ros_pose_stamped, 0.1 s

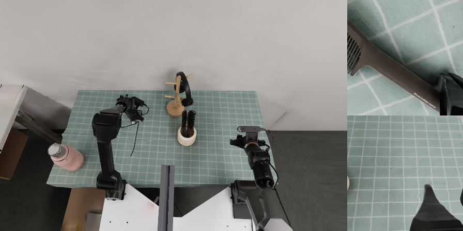R 222 -298 244, 68 -5 -73, -1 -100 6, 33. L 412 266 13, 11 0 -99, -48 -88 -5, 0. Camera -131 20 1099, 47 1 -88, 3 -100 1
right_pose: {position: {x: 0.2216, y: -0.2977, z: 0.2437}, orientation: {x: 0.931, y: 0.005, z: 0.364, w: 0.029}}
right_gripper: {position: 0.0333}
left_pose: {position: {x: 0.4121, y: 0.2663, z: 0.0131}, orientation: {x: -0.968, y: 0.247, z: -0.052, w: 0.011}}
left_gripper: {position: 0.0000}

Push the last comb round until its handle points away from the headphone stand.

right_pose: {position: {x: 0.2216, y: -0.2976, z: 0.2437}, orientation: {x: 0.931, y: 0.005, z: 0.364, w: 0.028}}
right_gripper: {position: 0.0340}
left_pose: {position: {x: 0.3915, y: 0.3115, z: 0.0140}, orientation: {x: -0.922, y: 0.384, z: -0.035, w: 0.025}}
